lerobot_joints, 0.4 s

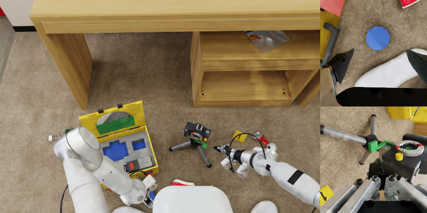R joints -11 24 -59 94 -39 12 -4, 473 -201 227, 49 56 -67, 35 58 74, 0. L joints 155 65 -55 -108 -108 4 -32, 262 137 103, 9 -9 -99, -76 -65 0, 90. Camera -8 50 1581, 47 1 -88, 0 -100 -1
{"right_j1.pos": -10.6, "right_j2.pos": 23.7, "right_j3.pos": -59.4, "right_j4.pos": 94.1, "right_j5.pos": -39.4, "right_j6.pos": 11.8, "right_j7.pos": -3.7, "right_grip.pos": 0, "left_j1.pos": 155.3, "left_j2.pos": 65.4, "left_j3.pos": -55.3, "left_j4.pos": -107.6, "left_j5.pos": -108.4, "left_j6.pos": 3.7, "left_j7.pos": -31.7, "left_grip.pos": 91}

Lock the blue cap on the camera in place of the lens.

{"right_j1.pos": -10.6, "right_j2.pos": 23.7, "right_j3.pos": -59.4, "right_j4.pos": 94.1, "right_j5.pos": -39.4, "right_j6.pos": 11.8, "right_j7.pos": -3.7, "right_grip.pos": 0, "left_j1.pos": 163.1, "left_j2.pos": 69.0, "left_j3.pos": -56.4, "left_j4.pos": -97.6, "left_j5.pos": -107.9, "left_j6.pos": 2.5, "left_j7.pos": -29.2, "left_grip.pos": 92}
